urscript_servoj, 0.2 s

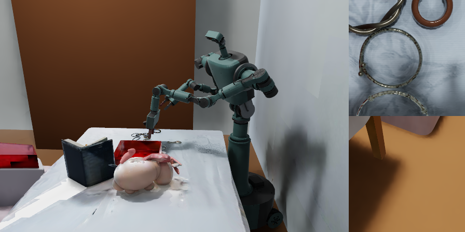R joints 93 -83 69 133 -20 -65 -159, 321 -416 86, 78 0 -63, 1 -100 2, 86. L joints -164 -123 126 -40 -8 89 -16, 553 45 78, 13 -8 -99, -52 -86 0, 54. Camera 1020 1740 837, -32 -88 -34, -94 34 0
servoj([1.6217, -1.4445, 1.1962, 2.3297, -0.3534, -1.1339, -2.7698]) # right
rq_move(0) # right
servoj([-2.8645, -2.1429, 2.1979, -0.6901, -0.1404, 1.5483, -0.2821]) # left
rq_move(94) # left

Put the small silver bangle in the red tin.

servoj([1.6250, -1.4394, 1.2030, 2.3286, -0.3439, -1.1320, -2.7696]) # right
servoj([-2.8616, -2.1449, 2.1986, -0.6669, -0.1379, 1.5256, -0.2802]) # left
rq_move(93) # left
